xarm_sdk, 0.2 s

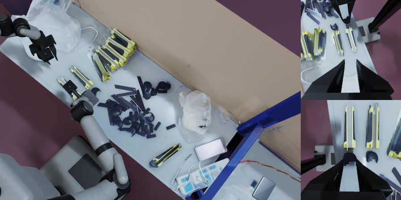R 342 154 43, 0 40 -92, 100 -1 -1, 34. L 371 351 130, -13 -48 -87, -97 26 0, 31. Camera 318 -282 1368, 17 17 -97, 71 -71 0
right.set_servo_cartesian([342.2, 153.8, 43.4, -179.5, -23.4, 89.4])
right.set_gripper_position(326)
left.set_servo_cartesian([370.7, 350.9, 130.0, 179.8, -29.7, -104.7])
left.set_gripper_position(288)

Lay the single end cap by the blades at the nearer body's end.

right.set_servo_cartesian([342.2, 153.9, 43.3, -179.5, -23.4, 89.4])
right.set_gripper_position(0)
left.set_servo_cartesian([370.6, 350.7, 129.7, 179.8, -29.7, -104.7])
left.set_gripper_position(275)
